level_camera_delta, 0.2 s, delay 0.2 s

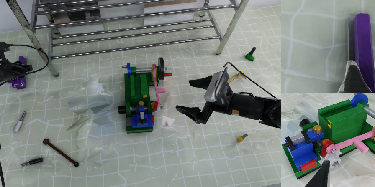R 137 555 296, -79 42 44, 47 -2 88, 87. L -443 639 447, -13 77 62, 98 -1 22, 33. Camera 676, 0 88 48, 100 0 0

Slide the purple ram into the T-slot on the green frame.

R500500500500500500499 L499511507500500500499
